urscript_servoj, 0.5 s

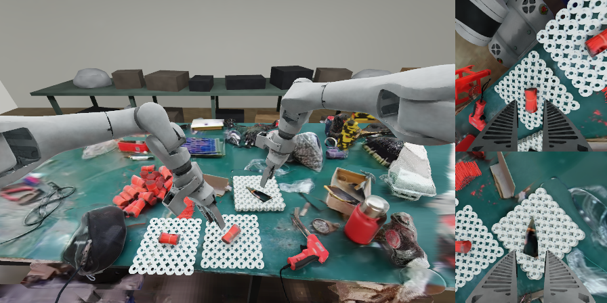R joints 47 -24 -113 -61 70 -60 35, 636 -143 130, 11 14 -98, 77 -63 0, 57. L joints -32 48 91 -98 65 -69 -14, 444 65 116, -5 -36 -93, 65 70 -30, 50. Base. Camera 50 25 666, 83 0 -55, -1 -100 0
servoj([0.8143, -0.4102, -1.9657, -1.0574, 1.2255, -1.0554, 0.6027]) # right
rq_move(134) # right
servoj([-0.5611, 0.8405, 1.5907, -1.7087, 1.1317, -1.2123, -0.2451]) # left
rq_move(148) # left
set_base([0.000, 0.000, 0.0000])

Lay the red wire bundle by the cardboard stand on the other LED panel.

halt
